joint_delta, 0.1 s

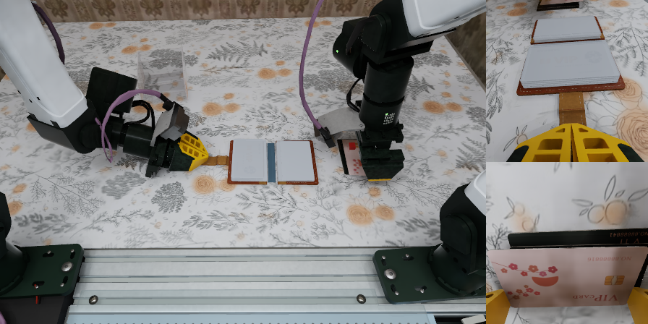R joints 16 90 44 -46 7 -67, 212 -248 18, -2 -12 -99, 100 -5 -2, 84. L joints -28 114 25 43 59 45, 216 53 13, -3 -93 -37, -100 5 -4, 0. Camera -161 -33 457, 63 2 -77, 0 -100 -2

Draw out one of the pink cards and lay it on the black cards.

R495494496507515480497 L499498493470485497500
